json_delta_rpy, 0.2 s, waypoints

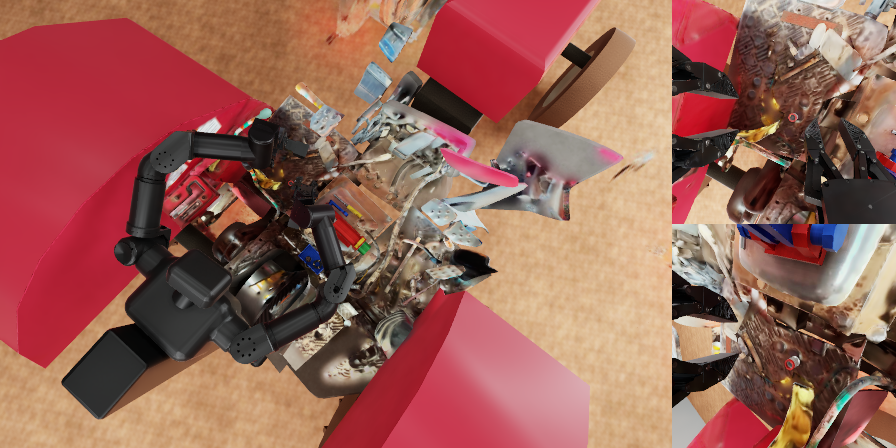R 546 61 164, 43 37 -82, -40 90 20, 42. L 513 200 262, -10 11 -99, -91 -41 5, 42. Camera 324 -289 1586, 12 10 -99, 66 -76 0

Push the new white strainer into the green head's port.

{"right": {"position": {"x": -20.6, "y": 26.4, "z": -26.3}, "rotation": {"roll": -2.4, "pitch": -4.2, "yaw": 8.0}}, "left": {"position": {"x": -0.6, "y": -0.6, "z": -0.7}, "rotation": {"roll": -0.1, "pitch": 0.0, "yaw": 0.0}}}
